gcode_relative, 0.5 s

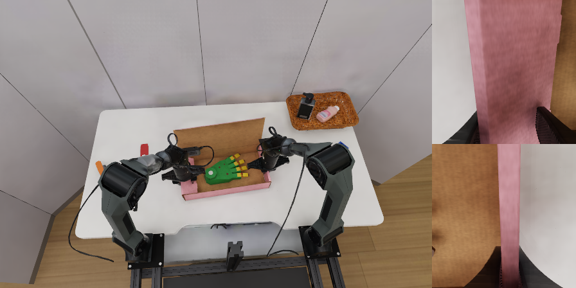R 276 -176 40, 0 -1 -100, 10 -99 1, 8. L 239 150 57, -2 -2 -100, 11 -99 2, 42. Camera -147 23 1051, 48 0 -88, -4 -100 -2

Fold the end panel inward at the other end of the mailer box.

T1 G91 G1 X0.0 Y-0.6 Z-0.2 A0.0 B0.0 C0.0 S0.0
T2 G91 G1 X-2.2 Y9.4 Z-8.8 A0.5 B0.0 C-0.3 S16.3
